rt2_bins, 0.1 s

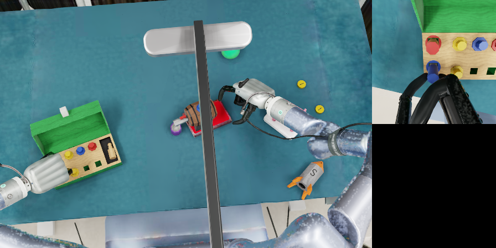R 424 -137 119, -26 69 -67, 91 40 7, 72, tips -14 83 132, -24 142 147, -25 78 85, -39 80 71, -56 81 63. L 305 366 62, 0 0 -100, 29 -96 0, 17, tips 29 95 117, 53 114 138, 40 78 77, 54 79 64, 69 81 54. Camera -60 29 1331, 35 -3 -94, -9 -100 0

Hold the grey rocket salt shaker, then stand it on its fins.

0 122 118 128 121 124 131 99 128 128 128 128 128 128 128 128 128 128 128 128 128 128 128 128 128 128 128 128 128 255 128 128 128 128 128 128 128 128 128 128 128 128 128 128 128
